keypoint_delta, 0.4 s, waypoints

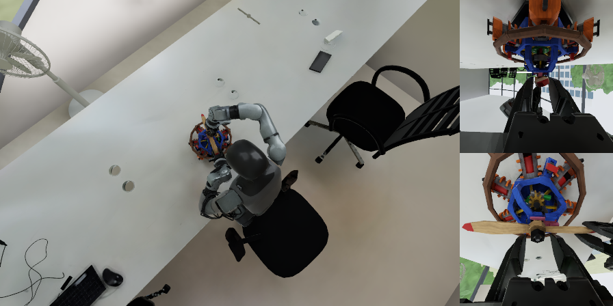R -106 1066 447, -23 97 -13, 41 -2 -91, 38. L -77 1092 361, -29 50 81, -94 0 -34, 22. Camera 1235, -1 95 30, 100 1 0

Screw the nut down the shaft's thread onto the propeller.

R501499500498500510499501500 L500500500521500508479500493
